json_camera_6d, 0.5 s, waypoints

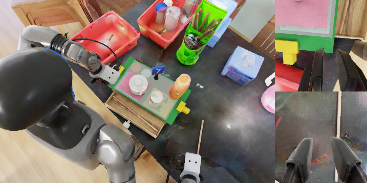R 200 266 689, 24 -33 91, 97 12 -22, 24. L -118 -41 728, 31 41 86, -50 84 -22, 15. Camera 809, -1 -35 -94
{"right": {"position": [0.200, 0.266, 0.689], "rotation": [0.033, -0.936, -0.351, 0.969, 0.116, -0.218], "gripper": 0.024}, "left": {"position": [-0.118, -0.041, 0.728], "rotation": [0.808, 0.362, -0.464, -0.499, 0.839, -0.215], "gripper": 0.015}}

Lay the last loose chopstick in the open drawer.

{"right": {"position": [0.240, 0.278, 0.712], "rotation": [0.119, -0.938, -0.325, 0.944, 0.209, -0.257], "gripper": 0.025}, "left": {"position": [-0.118, -0.041, 0.728], "rotation": [0.808, 0.362, -0.464, -0.499, 0.839, -0.215], "gripper": 0.014}}
